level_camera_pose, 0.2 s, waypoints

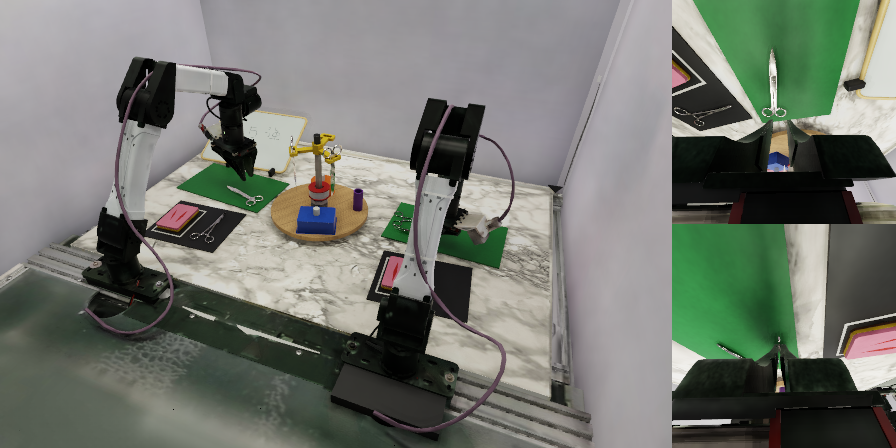R 223 655 837, -1 100 -1, -57 -1 -82, 7. L -254 597 1049, -7 100 6, 60 0 80, 25. Camera 673, 0 59 80, 100 0 0
R556664459499600499443499418007 L437649512493600506560500580025

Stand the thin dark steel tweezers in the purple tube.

R555658459503600502450504414000 L436649512494600505561500580025
